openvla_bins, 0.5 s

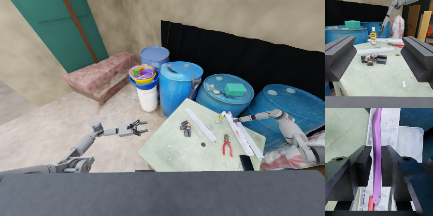R 710 123 1012, -8 26 96, 98 -14 12, 12. L -122 143 813, 98 -14 10, 17 76 -63, 57. Base. Camera 937, -1 -64 -77

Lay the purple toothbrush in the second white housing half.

130 149 148 127 128 127 0 128 128 128 128 128 128 201 128 128 128
